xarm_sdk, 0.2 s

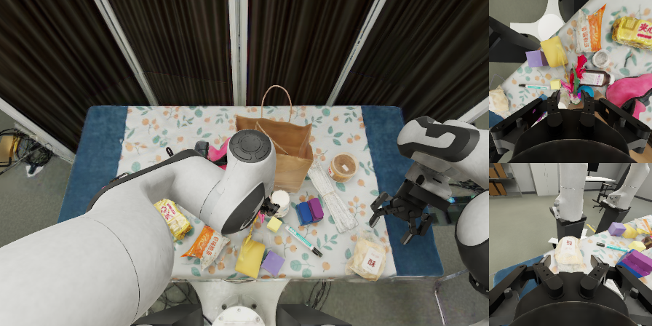R 303 -420 95, -69 43 -58, 48 87 7, 85. L 371 -54 155, -4 -4 -100, 61 79 -6, 45. Camera 181 -35 883, 39 1 -92, 0 -100 -1
right.set_servo_cartesian([302.9, -420.4, 94.6, 173.0, -54.3, 157.0])
right.set_gripper_position(849)
left.set_servo_cartesian([370.5, -53.7, 155.3, -176.7, -0.1, 142.5])
left.set_gripper_position(448)

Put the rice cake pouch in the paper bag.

right.set_servo_cartesian([304.1, -420.4, 49.9, 173.6, -54.4, 155.6])
left.set_servo_cartesian([369.3, -30.9, 130.3, -169.8, -0.4, 142.5])
left.set_gripper_position(399)
